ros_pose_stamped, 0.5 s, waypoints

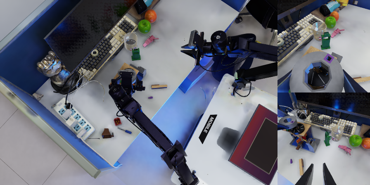R 341 -204 284, 84 27 -47, 30 -95 -1, 15. L 512 21 202, 38 -78 -50, -90 -44 1, 76. Camera 269 337 1332, 14 -23 -96, -86 -50 0
right_pose: {position: {x: 0.3408, y: -0.2043, z: 0.2841}, orientation: {x: -0.847, y: -0.126, z: -0.510, w: 0.082}}
right_gripper: {position: 0.0152}
left_pose: {position: {x: 0.5122, y: 0.0209, z: 0.2018}, orientation: {x: 0.737, y: -0.454, z: 0.422, w: 0.267}}
left_gripper: {position: 0.0758}

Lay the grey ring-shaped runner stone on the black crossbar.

right_pose: {position: {x: 0.3406, y: -0.2043, z: 0.2841}, orientation: {x: -0.847, y: -0.126, z: -0.509, w: 0.083}}
right_gripper: {position: 0.0156}
left_pose: {position: {x: 0.5223, y: 0.0063, z: 0.1937}, orientation: {x: 0.713, y: -0.489, z: 0.415, w: 0.282}}
left_gripper: {position: 0.0612}
